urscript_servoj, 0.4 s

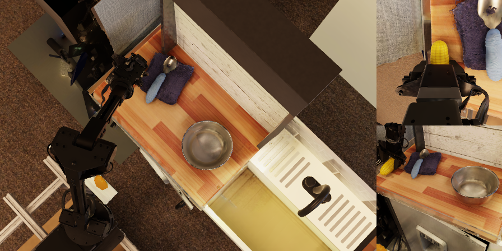R joints 26 24 17 28 43 7, 300 206 28, 1 37 -93, -1 -93 -37, 40. Camera 169 -146 1163, 12 13 -98, 70 -71 0
servoj([0.4579, 0.4212, 0.3049, 0.4895, 0.7444, 0.1183])
rq_move(72)

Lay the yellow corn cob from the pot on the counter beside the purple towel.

servoj([0.4381, 0.3023, 0.2823, 0.3741, 0.8944, 0.2296])
rq_move(0)
